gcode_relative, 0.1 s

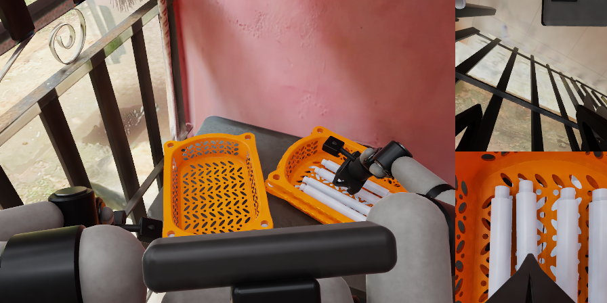R 540 -299 85, 33 36 -87, 74 -67 1, 0. L 281 243 215, -1 0 -100, -100 -1 1, 88. Camera -153 41 948, 70 -5 -72, -8 -100 -1

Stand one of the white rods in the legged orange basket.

G4 P0
